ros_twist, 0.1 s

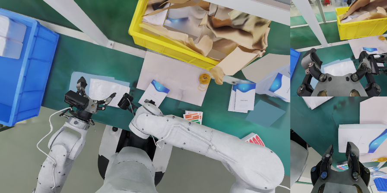R 285 31 62, -1 1 -100, 96 -29 -1, 41. L 349 237 207, 94 -16 -29, -17 -98 -1, 120. Camera 408 65 782, -10 -1 -100, 28 -96 -1

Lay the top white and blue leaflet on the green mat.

right_twist: {linear: {x: 0.004, y: -0.003, z: -0.019}, angular: {x: 0.00, y: 0.00, z: 0.00}}
right_gripper: {position: 0.040}
left_twist: {linear: {x: 0.000, y: 0.000, z: 0.000}, angular: {x: 0.00, y: 0.00, z: 0.00}}
left_gripper: {position: 0.120}
